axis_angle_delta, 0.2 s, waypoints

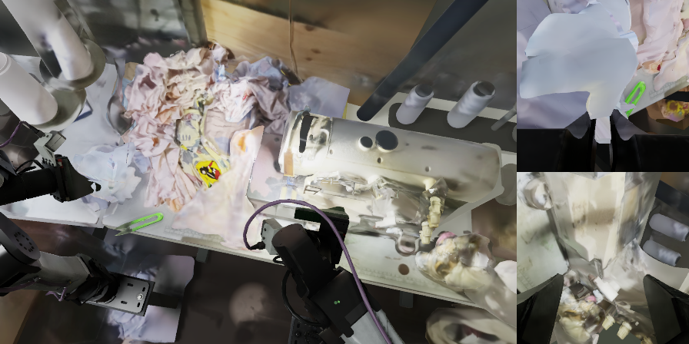R 216 -210 163, 75 -1 -66, 66 1 75, 86. L 220 362 96, 62 -53 -57, -22 -82 52, 10. Camera 7 -95 867, 39 9 -91, 21 -98 0

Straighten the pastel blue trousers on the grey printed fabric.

right position: 0.0 0.0 0.0; rotation: -0.19 0.95 -0.26 0.4; gripper: 8.7
left position: -0.1 0.4 0.7; rotation: 0.47 -0.88 -0.05 2.0; gripper: 0.4
